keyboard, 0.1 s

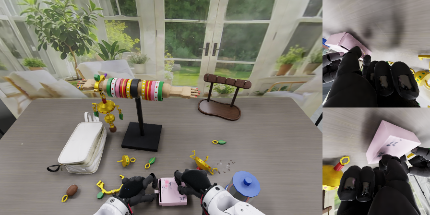R 50 644 270, -70 71 1, -1 1 -100, 0, tips -5 -148 198, 1 -143 187, -10 -117 108, 4 -115 106, 15 -113 96. L -27 660 257, 80 59 3, -4 0 100, 17, tips -10 145 195, -2 156 182, -8 129 111, 4 125 96, 20 119 86. Camera 690, -1 68 73, 100 1 0

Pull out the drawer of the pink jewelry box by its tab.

L> d2 f1 z2
